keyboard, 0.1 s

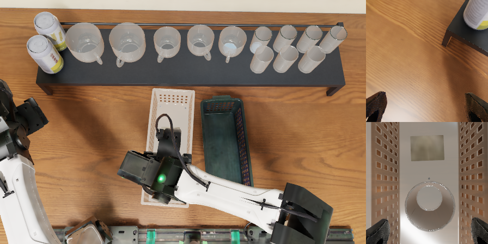R -18 818 160, 1 90 43, 100 1 -5, 73. L -375 708 245, -33 77 54, 85 0 52, 70. Camera 928, 3 95 31, 100 -3 0

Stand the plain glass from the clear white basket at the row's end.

R> f9 w2
